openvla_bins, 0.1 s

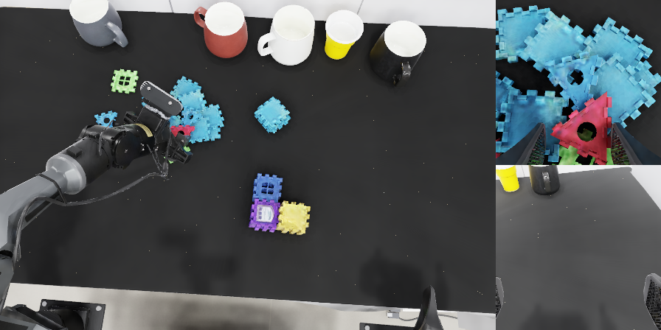R 301 191 566, 19 -72 67, 97 22 -5, 100. L -144 -64 825, 30 -16 94, 81 56 -17, 46. Camera 798, 0 -28 -96

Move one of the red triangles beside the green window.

128 128 128 128 128 128 255 118 135 118 121 124 130 89
